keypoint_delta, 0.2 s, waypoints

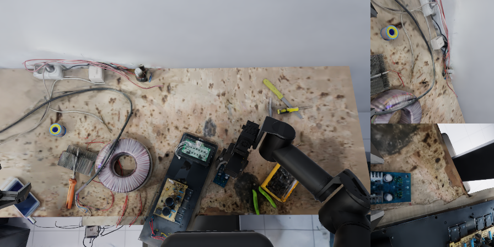R 160 995 60, -24 84 -49, -87 3 48, 62. L -496 769 42, 40 58 70, 87 0 -50, 107. Camera 1026, 0 97 24, 100 0 0

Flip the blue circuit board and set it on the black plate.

R501502498467501516529499484
